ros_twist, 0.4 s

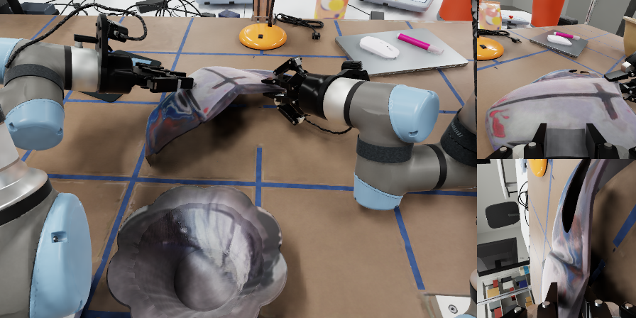R 507 -15 87, 67 65 -34, -33 -15 -93, 22. L 508 162 97, 43 -83 -36, -82 -53 24, 38. Camera -68 11 481, 68 5 -73, 6 -100 -1

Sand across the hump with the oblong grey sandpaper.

right_twist: {linear: {x: 0.000, y: 0.000, z: 0.000}, angular: {x: 0.00, y: 0.00, z: 0.00}}
right_gripper: {position: 0.000}
left_twist: {linear: {x: 0.000, y: -0.001, z: 0.007}, angular: {x: 0.00, y: 0.01, z: 0.00}}
left_gripper: {position: 0.000}
